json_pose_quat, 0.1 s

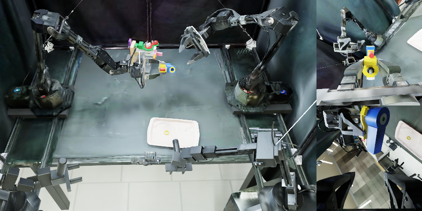R 32 -157 266, -73 64 -25, -25 -58 -78, 58. L 24 -53 203, 1 -100 -3, -59 2 -81, 34. Camera -883 -16 1017, 65 -2 -76, -2 -100 0
{"right": {"position": [0.032, -0.157, 0.266], "rotation": [0.451, -0.785, -0.080, 0.416], "gripper": 0.058}, "left": {"position": [0.024, -0.053, 0.203], "rotation": [0.214, 0.226, -0.682, 0.662], "gripper": 0.034}}

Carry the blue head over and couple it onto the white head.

{"right": {"position": [0.031, -0.148, 0.251], "rotation": [0.411, -0.839, -0.043, 0.353]}, "left": {"position": [0.036, -0.054, 0.215], "rotation": [0.198, 0.184, -0.627, 0.730], "gripper": 0.000}}
